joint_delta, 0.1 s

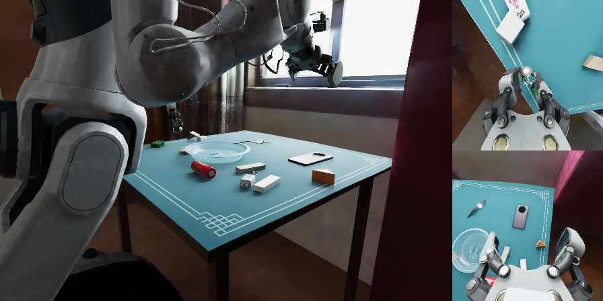R joints -89 -79 94 -127 -76 -3 65, 456 -248 266, 80 12 -58, 14 -99 -2, 121. L joints 86 -52 -80 -97 53 -11 -72, 344 350 64, 19 -8 -98, -37 -93 0, 27. Camera -192 -656 259, 61 75 -25, 78 -63 0

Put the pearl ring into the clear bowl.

L500498510487504502495473
